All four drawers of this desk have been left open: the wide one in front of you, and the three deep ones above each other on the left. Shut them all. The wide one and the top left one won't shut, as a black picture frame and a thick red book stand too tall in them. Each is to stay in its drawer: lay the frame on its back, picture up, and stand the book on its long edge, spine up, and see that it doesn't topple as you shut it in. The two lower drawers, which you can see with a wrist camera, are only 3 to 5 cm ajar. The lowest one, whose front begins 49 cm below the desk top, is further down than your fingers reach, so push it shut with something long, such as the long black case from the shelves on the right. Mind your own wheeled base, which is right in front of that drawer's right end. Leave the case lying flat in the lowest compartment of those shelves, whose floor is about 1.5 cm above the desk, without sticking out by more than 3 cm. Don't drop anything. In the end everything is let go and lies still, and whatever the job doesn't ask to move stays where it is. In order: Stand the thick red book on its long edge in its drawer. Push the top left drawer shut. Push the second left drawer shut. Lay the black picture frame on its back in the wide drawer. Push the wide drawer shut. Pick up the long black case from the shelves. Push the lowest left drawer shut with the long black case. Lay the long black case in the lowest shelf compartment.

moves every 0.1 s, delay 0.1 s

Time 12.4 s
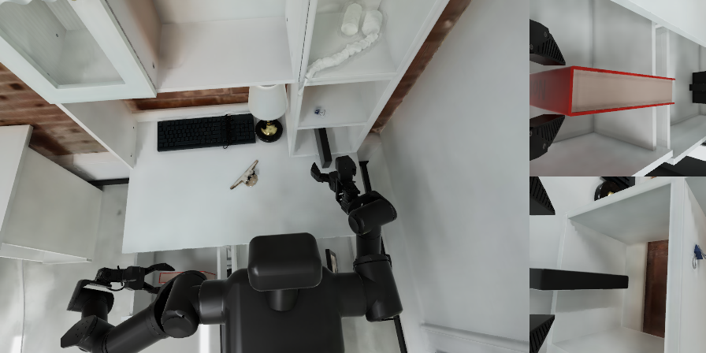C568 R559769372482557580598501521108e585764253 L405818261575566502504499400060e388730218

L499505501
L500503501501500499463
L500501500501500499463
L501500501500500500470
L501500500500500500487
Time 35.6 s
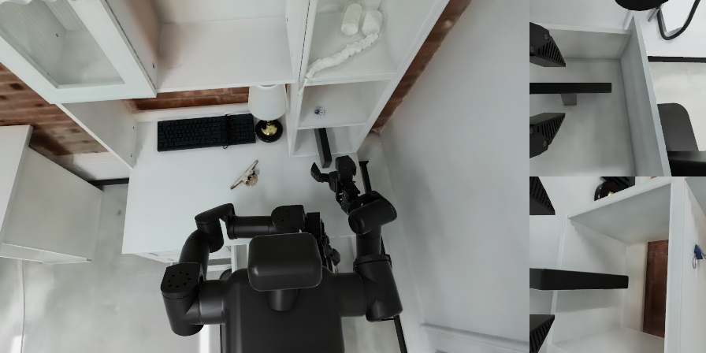C568 R559769372482557580598501521108e585764253 L557793273534589470406535497056e453748294

hold
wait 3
L504510499500500500496
L508520498
L505516498
L504515497499499501493
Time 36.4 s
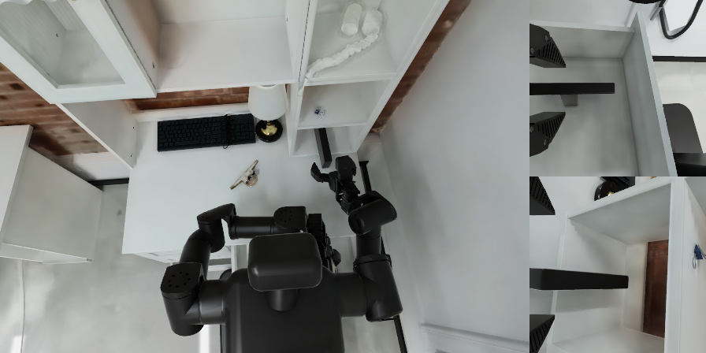C568 R559769372482557580598501521108e585764253 L558797273534589470406535497054e454749294

L506515498500499500494
L506517497
L503510498
L503508498499500500495
L503508499499500500495
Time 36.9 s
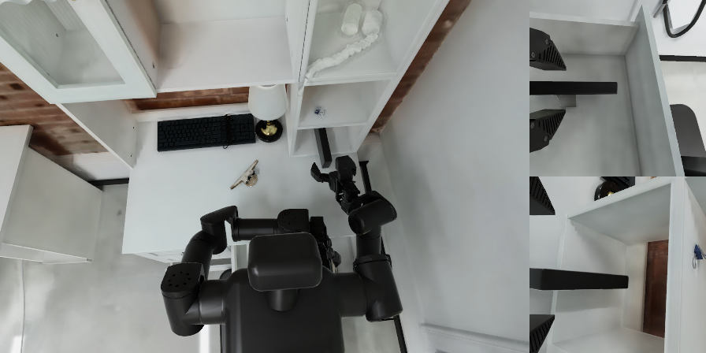C568 R559769372482557580598501521108e585764253 L561803273534589471406535496047e456750292

L503509498
L503508498
L503507498
L502507499
L502507499
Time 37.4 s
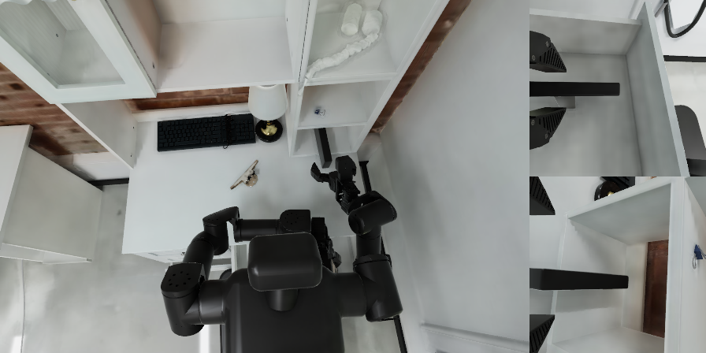C568 R559769372482557580598501521108e585764253 L562807273534589470406534496043e458750292

L501505498
L501502498500499500463
L500501499500499500463
L500500498500500500472
L499501499500500500490
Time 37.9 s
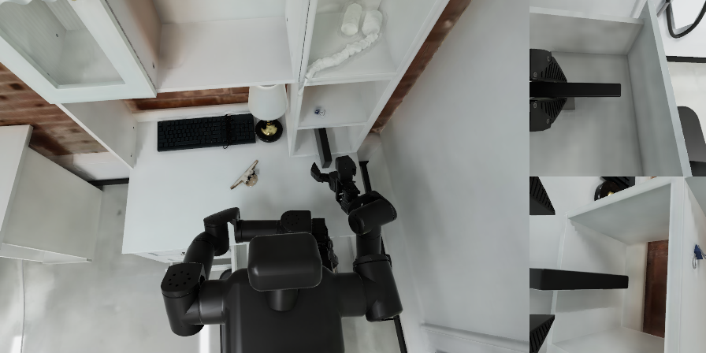C568 R559769372482557580598501521108e585764253 L563808273535589471406535495017e458751291

L499501499500500500491
L499501499500500500491
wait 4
L493495499500498496490
L486489499501496491490
L480492500502494487490
L479497500502493484490
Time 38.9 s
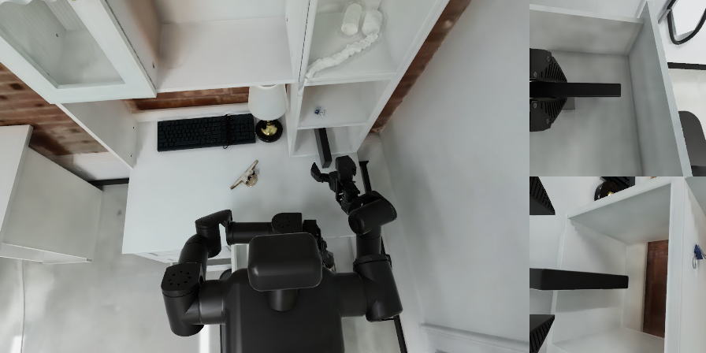C568 R559769372482557580598501521108e585764253 L558807273543587474410542492017e448752289

L476503500502493484490
L476502500502493484490
L477501500502493485490
L476502500502493485490
L483504500502495487490
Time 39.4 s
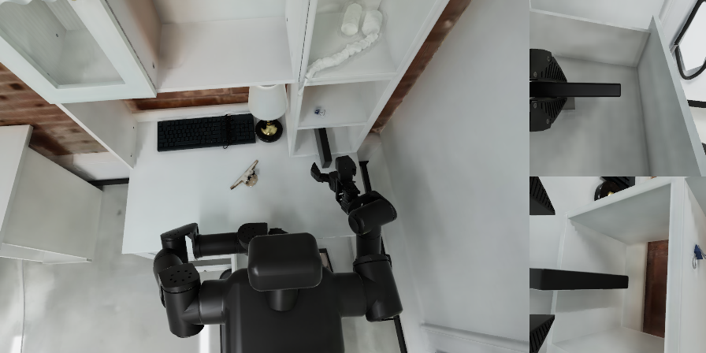C568 R559769372482557580598501521108e585764253 L546809274567572485426565483017e422754278

L488509499502497490490
L492510498501499494524
L488514495500500498524
L489516496500500500531
L489517496500500500519
